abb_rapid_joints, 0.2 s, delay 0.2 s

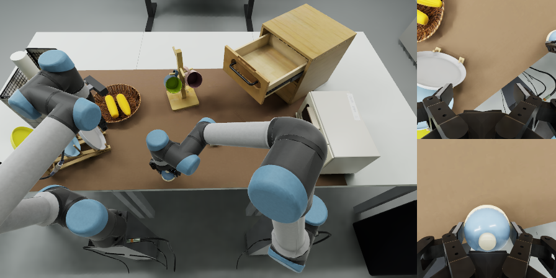R joints -126 -69 109 -130 -90 70, 214 141 70, 0 0 -100, -27 -96 0, 62. L joints -204 -117 116 -89 -90 17, 328 384 309, 0 0 -100, -66 -75 0, 85. Camera -193 -9 1022, 52 -3 -85, -4 -100 1
T_ROB_R: MoveAbsJ [-125.7,-69.1,108.8,-129.7,-89.9,70.0], vmax, fine, tool0;
T_ROB_R: g_MoveTo 62.0;
T_ROB_L: MoveAbsJ [-204.5,-116.8,115.9,-88.9,-89.9,16.7], vmax, fine, tool0;
T_ROB_L: g_MoveTo 85.0;

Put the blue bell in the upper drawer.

T_ROB_R: MoveAbsJ [-130.9,-69.9,105.4,-125.6,-90.0,68.8], vmax, fine, tool0;
T_ROB_R: g_MoveTo 22.2;
